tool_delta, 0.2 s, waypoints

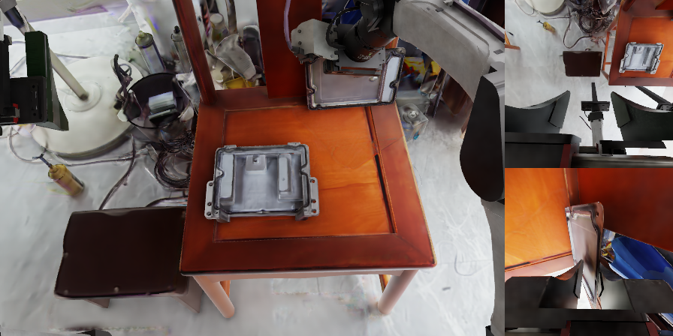R 130 588 544, -28 88 38, 3 -39 92, 26. L -329 380 302, 0 88 47, 100 0 0, 87. Camera 691, -10 86 49, 99 11 0

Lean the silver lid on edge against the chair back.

R507524473486501497501 L500500500
